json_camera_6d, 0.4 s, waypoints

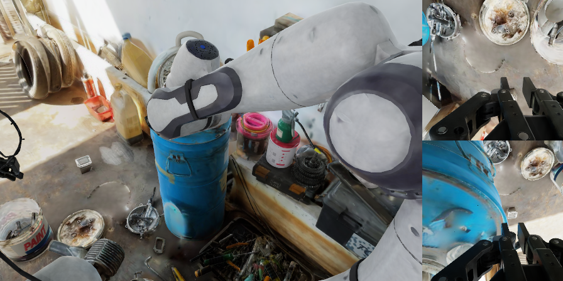R -145 -31 856, -37 45 81, -82 25 -51, 15. L -645 118 956, 22 49 84, -96 26 10, 23. Camera 1150, 2 -74 -67
{"right": {"position": [-0.145, -0.031, 0.856], "rotation": [0.434, 0.858, -0.276, -0.822, 0.252, -0.510], "gripper": 0.015}, "left": {"position": [-0.645, 0.118, 0.956], "rotation": [0.172, 0.833, -0.526, -0.960, 0.261, 0.100], "gripper": 0.023}}

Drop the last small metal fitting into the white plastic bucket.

{"right": {"position": [-0.199, -0.017, 0.845], "rotation": [0.643, 0.757, 0.116, -0.495, 0.526, -0.692], "gripper": 0.000}, "left": {"position": [-0.508, 0.059, 0.871], "rotation": [0.072, 0.784, -0.617, -0.780, 0.430, 0.455], "gripper": 0.027}}
